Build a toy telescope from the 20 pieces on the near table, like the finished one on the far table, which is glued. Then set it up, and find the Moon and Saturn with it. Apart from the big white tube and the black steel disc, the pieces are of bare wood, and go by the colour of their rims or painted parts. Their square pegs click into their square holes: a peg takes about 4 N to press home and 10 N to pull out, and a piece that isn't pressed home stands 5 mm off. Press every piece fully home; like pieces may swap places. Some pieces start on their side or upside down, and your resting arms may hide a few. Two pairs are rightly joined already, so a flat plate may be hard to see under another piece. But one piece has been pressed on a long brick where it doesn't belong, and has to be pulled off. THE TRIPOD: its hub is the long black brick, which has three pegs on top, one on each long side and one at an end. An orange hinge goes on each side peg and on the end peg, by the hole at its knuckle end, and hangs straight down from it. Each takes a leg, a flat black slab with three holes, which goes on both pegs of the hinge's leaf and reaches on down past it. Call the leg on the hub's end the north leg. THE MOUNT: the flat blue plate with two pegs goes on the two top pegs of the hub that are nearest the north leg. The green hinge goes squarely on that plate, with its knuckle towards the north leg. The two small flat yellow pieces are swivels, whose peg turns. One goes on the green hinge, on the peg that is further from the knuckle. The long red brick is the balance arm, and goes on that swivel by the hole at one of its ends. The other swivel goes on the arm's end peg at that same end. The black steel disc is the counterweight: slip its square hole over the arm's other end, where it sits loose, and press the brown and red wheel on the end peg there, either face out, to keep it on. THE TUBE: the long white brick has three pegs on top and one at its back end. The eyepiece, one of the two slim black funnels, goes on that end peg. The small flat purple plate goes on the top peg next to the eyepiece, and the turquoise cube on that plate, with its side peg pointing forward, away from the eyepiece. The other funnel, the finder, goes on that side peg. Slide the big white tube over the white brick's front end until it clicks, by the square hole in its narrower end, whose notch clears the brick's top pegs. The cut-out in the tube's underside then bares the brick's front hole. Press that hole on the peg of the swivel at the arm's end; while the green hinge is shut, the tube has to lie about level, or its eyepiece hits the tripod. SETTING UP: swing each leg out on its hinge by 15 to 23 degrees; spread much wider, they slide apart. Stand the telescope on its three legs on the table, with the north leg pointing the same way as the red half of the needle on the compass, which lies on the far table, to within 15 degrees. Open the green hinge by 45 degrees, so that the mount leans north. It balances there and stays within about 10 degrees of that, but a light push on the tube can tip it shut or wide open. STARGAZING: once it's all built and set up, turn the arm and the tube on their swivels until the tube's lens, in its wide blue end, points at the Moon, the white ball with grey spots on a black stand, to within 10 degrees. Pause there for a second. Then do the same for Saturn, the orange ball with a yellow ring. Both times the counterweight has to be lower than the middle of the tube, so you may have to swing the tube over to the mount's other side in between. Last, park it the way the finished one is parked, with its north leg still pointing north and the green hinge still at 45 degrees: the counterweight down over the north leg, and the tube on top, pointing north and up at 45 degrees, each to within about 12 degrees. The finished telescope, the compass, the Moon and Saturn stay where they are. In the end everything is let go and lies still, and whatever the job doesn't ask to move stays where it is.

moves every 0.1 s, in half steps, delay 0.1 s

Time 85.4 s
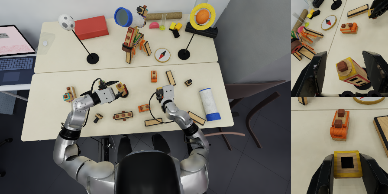C574 R515663311473549583596513524031e555644241 L469633302571542557531554422047e423625235

R466474502497478522490 L515466485556534537500
R466472500497478522490 L515466487556534537500
R466468500497478522490 L513470489554534539500
R466466500497478522490 L511470491554532539500
R470462498499478522490 L509474490552530541500
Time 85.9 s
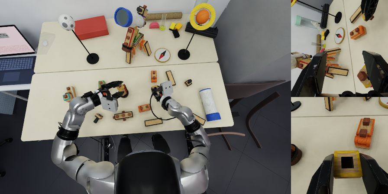C574 R507657311452544575587528540031e556642244 L473625299575539554494585448047e423623235

R470460496499478524490 L509476488552530543500
R472458494499480524490 L509476490552528543500
R472454494499480524490 L509478490552526543500
R474452493499480524490 L509480490549524545500
R476450493501478524490 L511480491549524547500
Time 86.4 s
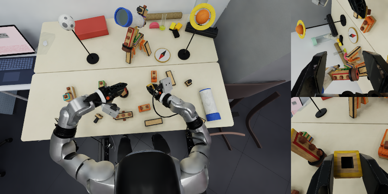C574 R500649309433535566574542553031e556640247 L476620297574541553457590489047e423620238

R479448491501478524490 L513480489549524547500
R479446489501480524490 L513482489549522547500
R481442487501480524490 L513484489549520547500
R483442485500480526490 L513484491549518547500
R485440485502478526490 L513486491551516549500
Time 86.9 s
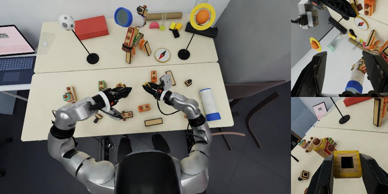C574 R495638307419522554557552564031e556637250 L480615294568546557431565530047e424616242

R487438485502478526490 L515486491551514549500
R489436483503480524490 L515486491551512549500
R493436482503480524490 L515488491551510549500
R495434480503480524490 L513490491551506547500
R497432480504480526490 L513492491551504547500
